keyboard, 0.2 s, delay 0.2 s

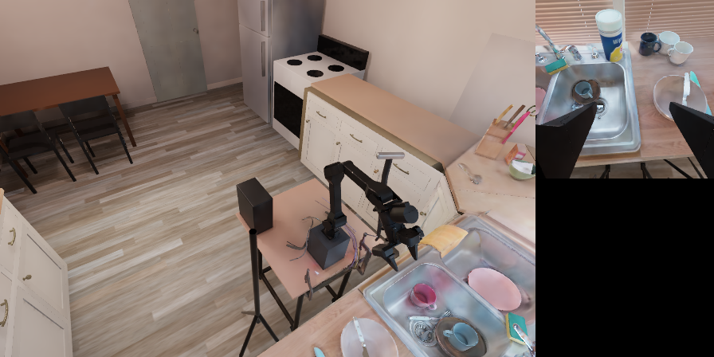R 469 843 506, 34 68 -64, -89 1 -46, 86. Camera 1158, 0 67 74, 100 0 0

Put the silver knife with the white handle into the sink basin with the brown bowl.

> a32 f29 s32 i7 e5 j2 x17
